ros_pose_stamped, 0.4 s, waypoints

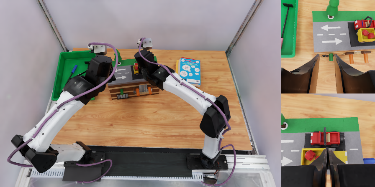R 423 18 261, 89 15 -43, 16 -99 -1, 5. L 320 174 330, 89 2 -46, 8 -99 11, 24. Camera -164 19 960, 51 1 -86, 2 -100 0
right_pose: {position: {x: 0.4227, y: 0.0176, z: 0.2609}, orientation: {x: -0.843, y: -0.067, z: -0.532, w: 0.046}}
right_gripper: {position: 0.0049}
left_pose: {position: {x: 0.3198, y: 0.1738, z: 0.3295}, orientation: {x: 0.852, y: 0.064, z: 0.519, w: 0.028}}
left_gripper: {position: 0.0236}

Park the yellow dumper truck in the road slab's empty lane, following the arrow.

right_pose: {position: {x: 0.4213, y: 0.0181, z: 0.2567}, orientation: {x: -0.844, y: -0.070, z: -0.530, w: 0.044}}
right_gripper: {position: 0.0000}
left_pose: {position: {x: 0.3197, y: 0.1739, z: 0.3296}, orientation: {x: 0.852, y: 0.064, z: 0.519, w: 0.027}}
left_gripper: {position: 0.0240}
